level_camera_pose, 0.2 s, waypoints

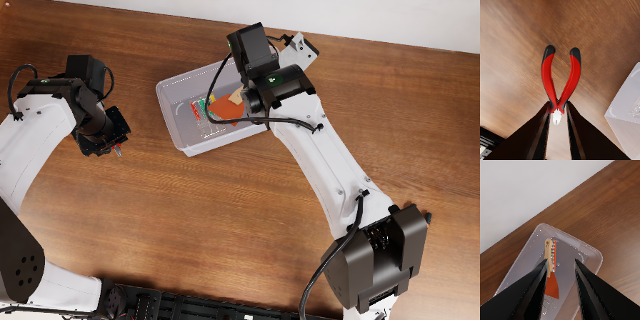R 79 580 346, 24 77 59, 76 23 -61, 38. L -287 664 232, -8 100 5, 83 4 55, 24. Camera 750, 0 96 28, 100 0 0
R520645336524577559576523439038 L428666308492600505583504555024

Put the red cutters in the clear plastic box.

R533648320525581553579515441039 L437653313493599510585500553000
